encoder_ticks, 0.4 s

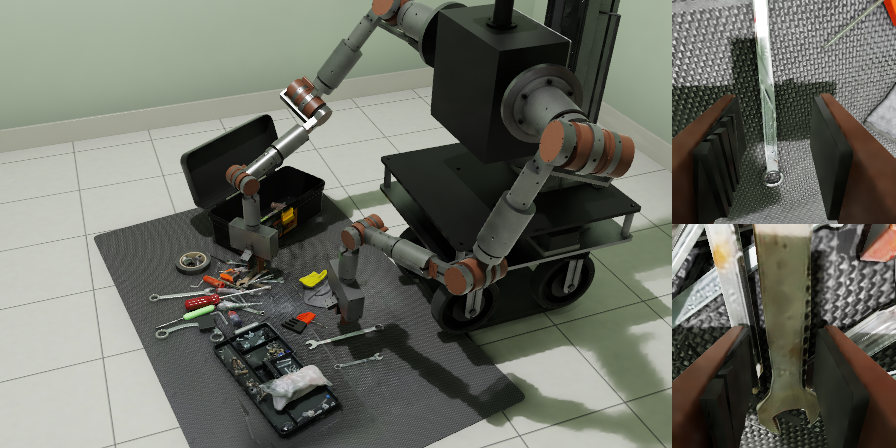R joints -57 75 62 -40 31 67 -24, 504 -314 30, 1 0 -100, 66 -75 0, 25. L joints -107 -101 148 -67 -12 75 -69, 354 39 84, 1 -16 -99, 0 -99 16, 30. Camera 871 1412 1381, -28 -78 -56, -94 34 0
1395,2901,2758,1594,2396,2808,1771,25,834,898,3732,1291,1910,2897,1262,30

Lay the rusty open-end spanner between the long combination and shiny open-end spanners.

1395,2901,2759,1593,2395,2808,1772,0,834,898,3732,1291,1910,2897,1262,54
